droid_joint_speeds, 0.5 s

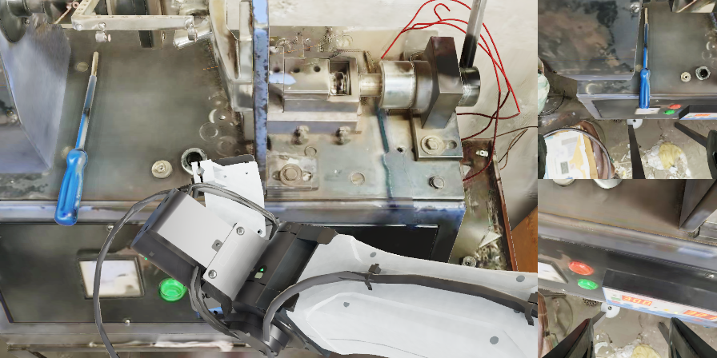R joints 60 94 51 -22 22 42, 232 44 378, 51 14 -85, 23 -97 -3, 45. L joints 12 77 97 -83 5 11, 276 277 629, 46 1 -89, 1 -100 0, 98. Camera 3 17 1019, 43 -2 -90, 0 -100 2

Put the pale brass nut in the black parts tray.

[-0.02, 0.53, 0.36, 0.60, 0.16, -0.24, 0.54, 0.00, 0.00, 0.00, 0.00, 0.00, 0.00, 0.00]
